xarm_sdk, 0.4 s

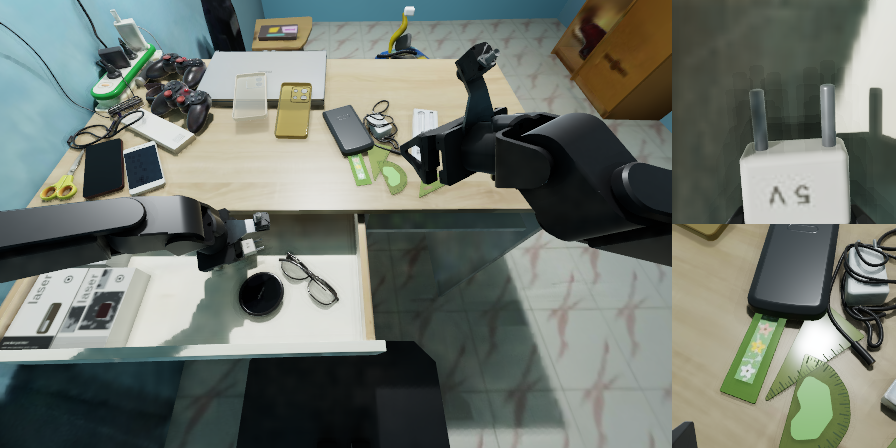R 519 -110 153, 71 41 -57, 50 -87 0, 70. L 433 228 -60, 18 -14 -97, -95 -30 -14, 33. Base. Camera 220 26 423, 50 0 -87, 1 -100 0
right.set_servo_cartesian([519.1, -109.9, 153.0, 179.7, -55.5, 30.3])
right.set_gripper_position(598)
left.set_servo_cartesian([433.0, 227.5, -60.4, -172.1, -10.8, -74.1])
left.set_gripper_position(283)
base.move(0.0, 0.0, 0.0)

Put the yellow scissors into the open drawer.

right.set_servo_cartesian([518.9, -109.8, 152.8, 179.7, -55.5, 30.3])
right.set_gripper_position(611)
left.set_servo_cartesian([433.8, 229.1, -62.8, -172.1, -10.7, -73.9])
left.set_gripper_position(397)
